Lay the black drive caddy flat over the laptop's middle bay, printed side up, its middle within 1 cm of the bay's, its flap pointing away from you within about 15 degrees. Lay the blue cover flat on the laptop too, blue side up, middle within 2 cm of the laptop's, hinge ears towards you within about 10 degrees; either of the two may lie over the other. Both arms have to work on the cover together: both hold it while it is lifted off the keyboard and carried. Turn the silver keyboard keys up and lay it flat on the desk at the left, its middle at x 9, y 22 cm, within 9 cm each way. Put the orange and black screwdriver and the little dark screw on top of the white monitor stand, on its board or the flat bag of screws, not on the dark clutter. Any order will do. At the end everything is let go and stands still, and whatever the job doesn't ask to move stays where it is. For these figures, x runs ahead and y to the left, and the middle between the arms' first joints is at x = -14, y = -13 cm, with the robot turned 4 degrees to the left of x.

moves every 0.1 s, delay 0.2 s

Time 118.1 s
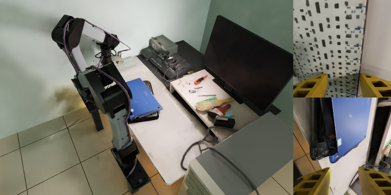C547 R474678397572567518563426525038 L439692489494597523551523417043

L502506493
L502506493
L502506493
L502506493
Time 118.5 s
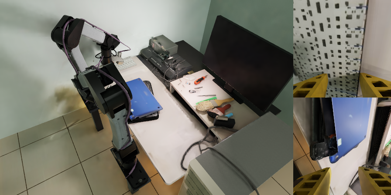C547 R474678397572567518563426525038 L439692489493597525551524418043

L502506493
L502506493
L502506493
L502506493
L502506493
L502506493
L502506493
L502506493
L502506493
L502506493
L502503493
L502500493
L502497493
L502494493
L502494493
L503495494
L503496494
L502496494
L502496494
L502496494
L503498495
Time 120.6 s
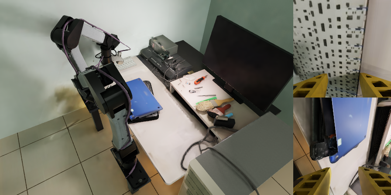C547 R474678397572567518563426525038 L439691489494597525552525418043

L503501497
L502504498
L501507499
L501508499
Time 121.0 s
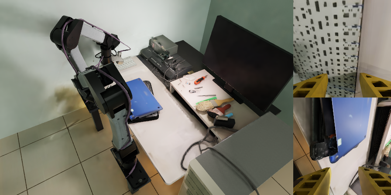C547 R474678397572567518563426525038 L440691488493597524551524418043

L501509498
L500509497
L500510496
L499509495
L499509495
